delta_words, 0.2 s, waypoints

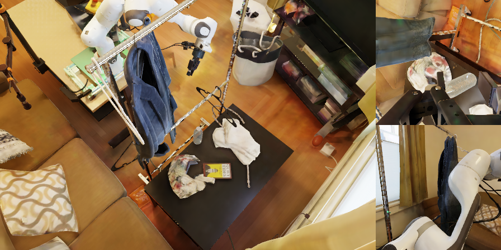R 18 1438 1098, -39 68 -62, 34 73 59, 45. Camera 1827, 0 89 46, 100 0 0

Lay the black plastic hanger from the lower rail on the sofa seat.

R right 30 down 27 away 7 tipnear 5 ccw 1 close 1
